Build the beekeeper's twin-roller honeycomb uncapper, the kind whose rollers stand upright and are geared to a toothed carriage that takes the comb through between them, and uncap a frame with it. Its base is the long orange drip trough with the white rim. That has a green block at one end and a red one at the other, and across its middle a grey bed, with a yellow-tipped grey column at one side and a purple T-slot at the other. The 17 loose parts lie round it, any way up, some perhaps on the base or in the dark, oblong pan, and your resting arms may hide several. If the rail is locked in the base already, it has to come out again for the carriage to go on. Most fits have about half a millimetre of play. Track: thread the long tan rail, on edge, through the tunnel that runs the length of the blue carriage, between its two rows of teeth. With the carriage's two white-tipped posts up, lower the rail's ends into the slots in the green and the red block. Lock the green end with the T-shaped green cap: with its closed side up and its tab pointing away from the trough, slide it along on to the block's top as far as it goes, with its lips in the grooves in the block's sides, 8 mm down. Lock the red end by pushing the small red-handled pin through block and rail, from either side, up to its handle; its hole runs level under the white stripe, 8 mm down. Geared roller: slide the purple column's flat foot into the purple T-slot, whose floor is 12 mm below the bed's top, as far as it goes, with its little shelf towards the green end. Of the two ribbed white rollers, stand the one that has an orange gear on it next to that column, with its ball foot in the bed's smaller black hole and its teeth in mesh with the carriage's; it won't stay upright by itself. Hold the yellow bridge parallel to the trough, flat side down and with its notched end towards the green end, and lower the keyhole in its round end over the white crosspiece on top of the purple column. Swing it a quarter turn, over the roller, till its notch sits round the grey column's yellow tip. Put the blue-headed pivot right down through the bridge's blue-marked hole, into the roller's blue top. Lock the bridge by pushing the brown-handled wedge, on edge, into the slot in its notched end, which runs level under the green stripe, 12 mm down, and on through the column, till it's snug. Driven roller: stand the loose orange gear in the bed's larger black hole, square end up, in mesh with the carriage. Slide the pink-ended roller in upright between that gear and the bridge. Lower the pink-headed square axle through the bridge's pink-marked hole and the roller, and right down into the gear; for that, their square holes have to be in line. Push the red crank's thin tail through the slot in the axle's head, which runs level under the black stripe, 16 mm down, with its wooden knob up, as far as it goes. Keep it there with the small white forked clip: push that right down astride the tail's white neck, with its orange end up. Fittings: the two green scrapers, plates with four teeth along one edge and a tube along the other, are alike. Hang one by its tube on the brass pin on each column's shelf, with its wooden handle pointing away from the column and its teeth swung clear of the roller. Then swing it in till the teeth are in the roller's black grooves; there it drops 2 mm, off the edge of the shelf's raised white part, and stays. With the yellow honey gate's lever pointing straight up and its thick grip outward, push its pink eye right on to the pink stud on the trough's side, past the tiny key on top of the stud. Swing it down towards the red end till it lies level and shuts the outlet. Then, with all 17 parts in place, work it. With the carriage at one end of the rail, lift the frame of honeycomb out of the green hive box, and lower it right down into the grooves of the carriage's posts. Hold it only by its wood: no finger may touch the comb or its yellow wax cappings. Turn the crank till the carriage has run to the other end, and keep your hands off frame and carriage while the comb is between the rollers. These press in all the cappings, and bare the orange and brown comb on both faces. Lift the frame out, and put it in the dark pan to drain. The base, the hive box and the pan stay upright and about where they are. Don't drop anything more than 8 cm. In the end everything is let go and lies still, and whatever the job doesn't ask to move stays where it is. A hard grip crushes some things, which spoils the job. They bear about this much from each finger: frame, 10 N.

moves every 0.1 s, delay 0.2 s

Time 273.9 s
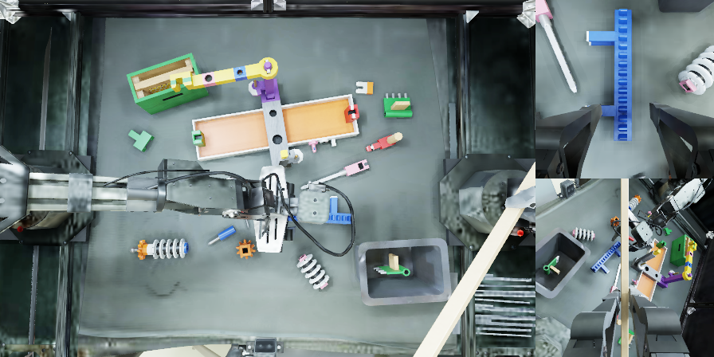C586 R570592246430572499451454574008 L510661243548587488505511599047

R496500501
R496500501
R496500501
R496500502
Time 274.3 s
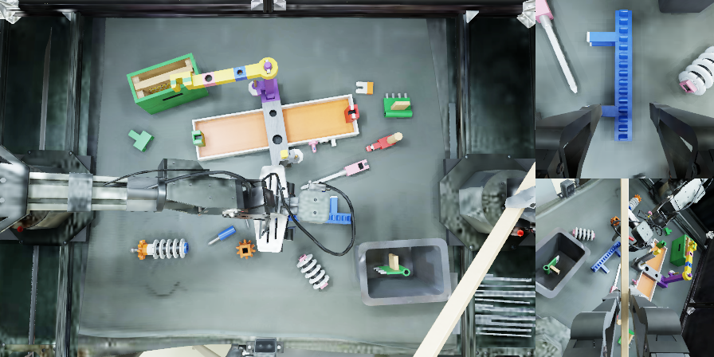C586 R570592245431572499451454574008 L510661243549587488505511599047

R496500501
R496500501
R496500501
R496500501
R496500501
R496500501
R496500501
R496500502
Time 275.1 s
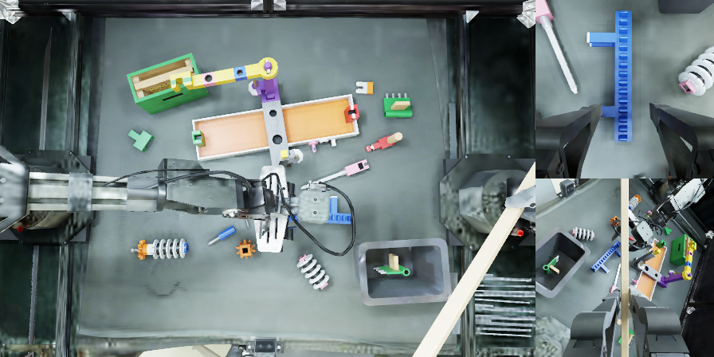C586 R570592245431572499451454574008 L510661243549587488505511599047

R496500502
R496500501 L501501500
R496500502 L502504499
R496500501 L502506499
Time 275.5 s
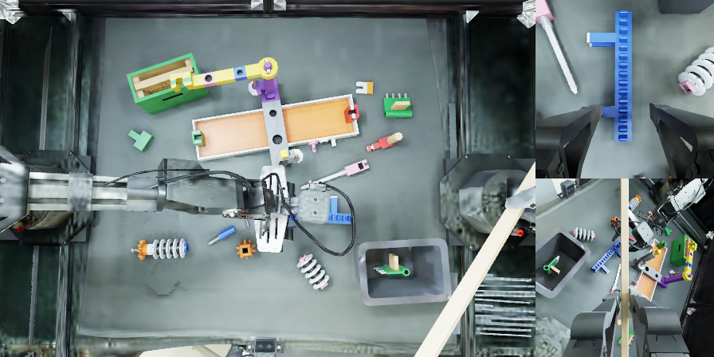C586 R570592245430572499451454574008 L511661243549586488505511599047

R496500501 L503507499
R496500501 L503507498
R496500501 L503507498
R496500501 L502507497
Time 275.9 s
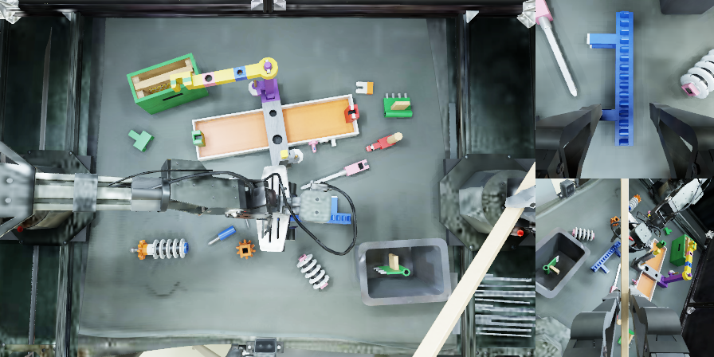C586 R570592245430572499451454574008 L512663243549586488504511599047

R496500500 L503506497
R496500501 L502507497
R496500501 L503507496
R496500501 L503507496
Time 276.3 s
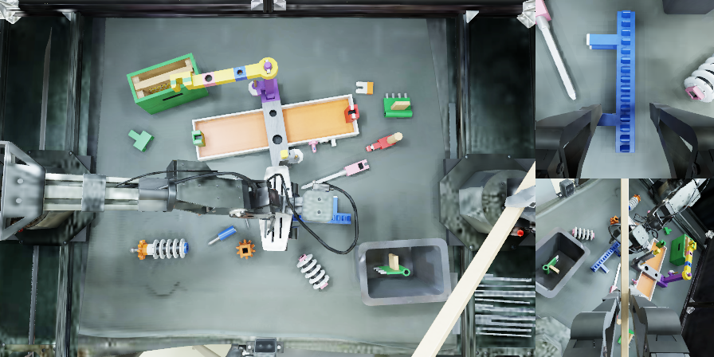C586 R570592246431572499451454574008 L513665243549586488504511599047

R496500502 L503506496501500501500
R496500501 L502506496
R496500501 L502506495
R496500501 L502507494
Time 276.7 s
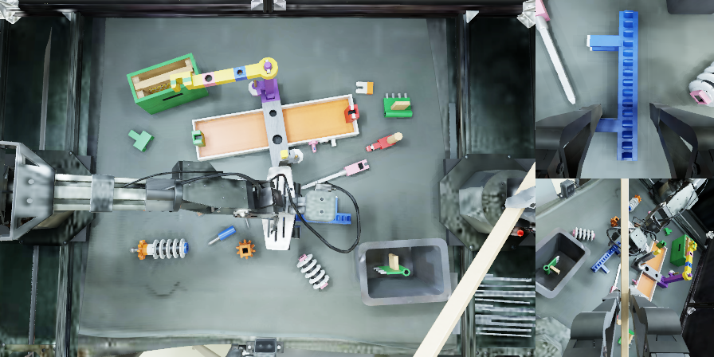C586 R570592245430572499451454574008 L514667244549587489503511599047

R496500501 L501505493
R496500501 L502505493
R496500501 L502505492
R496500501 L502507493
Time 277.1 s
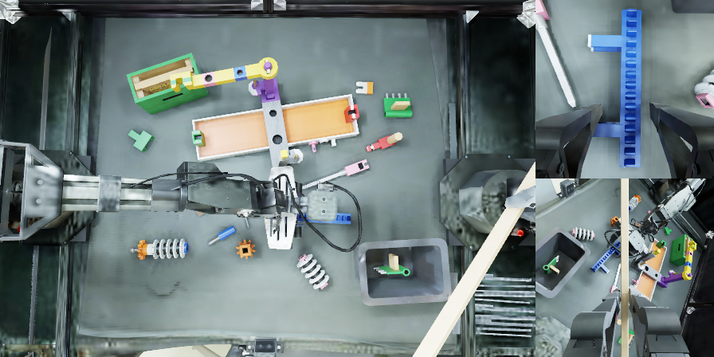C586 R570592245431572499451454574008 L515668244548587489503510599047

R496500502 L501505493
R496500501 L501504494
R496500501 L500504493
R497500502 L500505493
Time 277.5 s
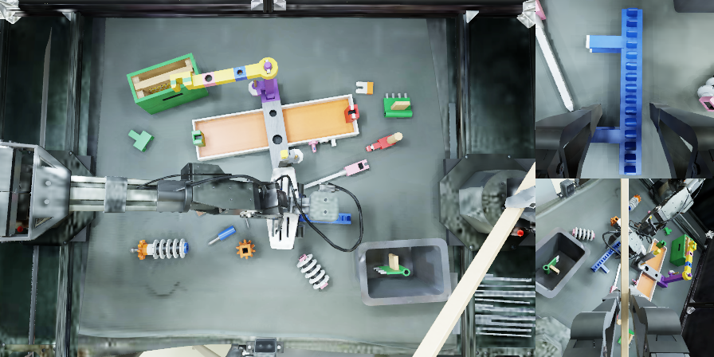C586 R570592245431572499451454574008 L516670243548587489503510599047

R496500501 L500506493
R496500502 L500506493
R496500502 L501505494
R496500501 L500503493
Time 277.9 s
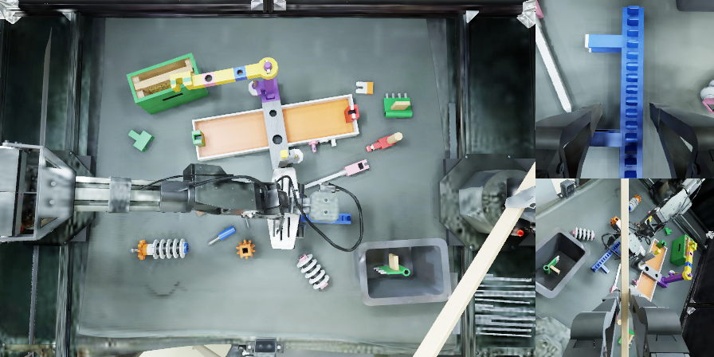C586 R570592245431572499451454574008 L516672243548587489503510599047

R496500502 L499502493
R496500501 L498503494
R496500501 L498503493
R496500501 L498503493
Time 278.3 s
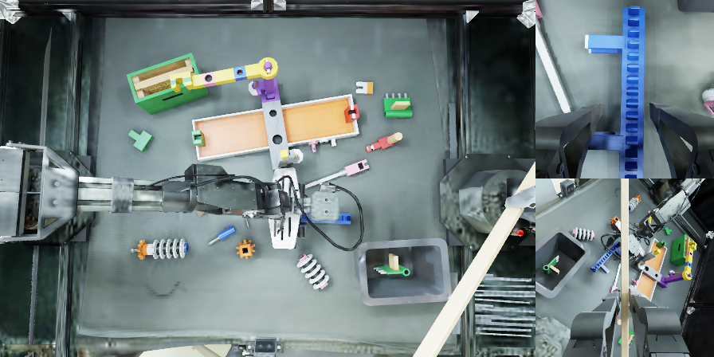C586 R570592245431572499451454574008 L517672243549587489503511599047

R497500501 L498502494
R497500501 L498502494
R496500501 L498502493
R496500501 L498502493
R497500501 L498502494
R496500501 L498502495
R496500501 L498502497
R496500501 L498503498
R496500502 L498502498
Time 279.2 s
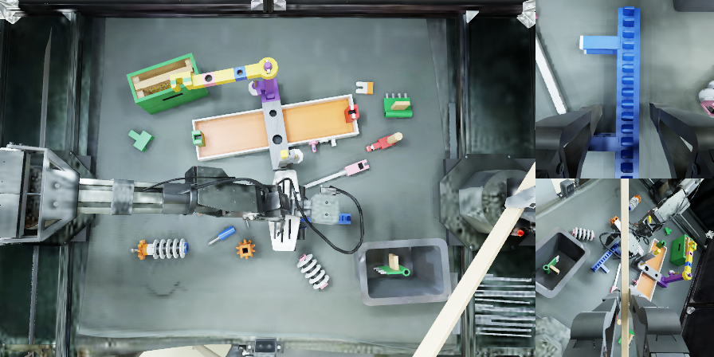C586 R570592245431572499451454574008 L517672242549587489504510599047

R496500501 L498502498
R496500502 L498502498
R496500501 L498502498
R496500502 L498502498
R497500502 L498502498
R496500502 L498502498
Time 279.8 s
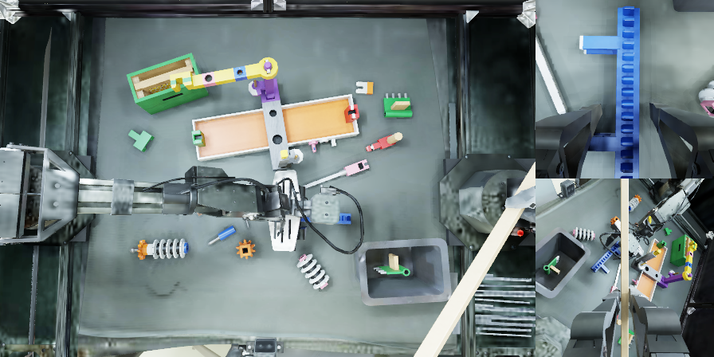C586 R570592245431572499451454574008 L517672242549587489504510599047

R496500502 L498502498
R496500501 L498502498
R496500501 L499502499
R496500501 L500500500
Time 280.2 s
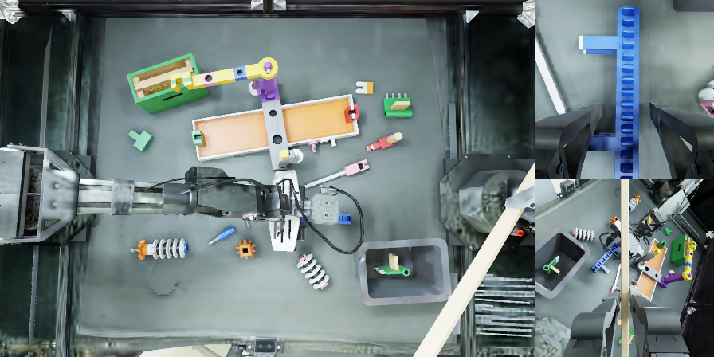C586 R570592245430572499451454574008 L517672242549587489504510599047

R497500501 L500500500
R497500501
R496500501
R496500502
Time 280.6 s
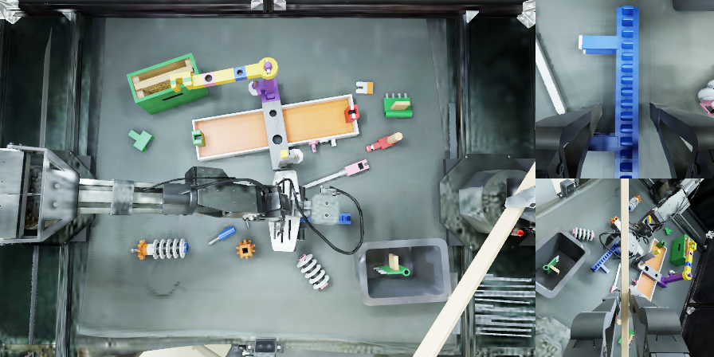C586 R570592245430572499451454574008 L517672242549587489504510599047

R497500502
R496500501
R496500502
R496500501
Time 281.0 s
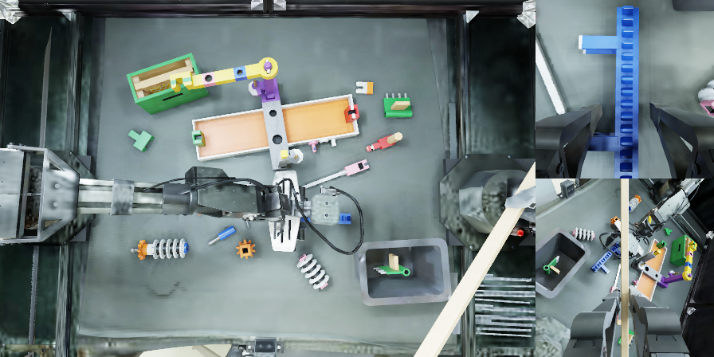C586 R570592245430572499451454574008 L517672242549587489504510599047

R496500501
R496500501
R497500501
R497500500
